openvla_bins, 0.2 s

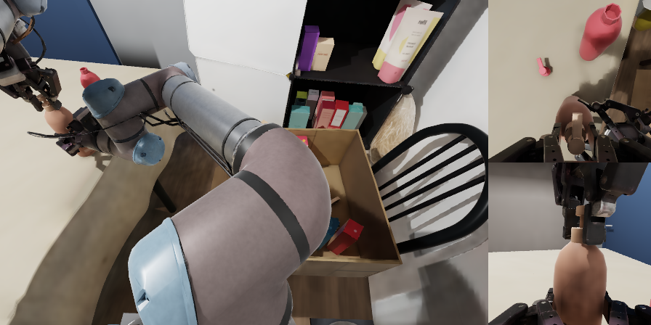R -491 -95 643, -90 -21 38, 40 -76 52, 56. L -493 -145 577, 0 59 80, 100 -7 5, 37. Camera 559, -2 -57 -82

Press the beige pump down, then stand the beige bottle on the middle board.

128 128 128 128 128 128 48 128 122 120 128 128 128 106
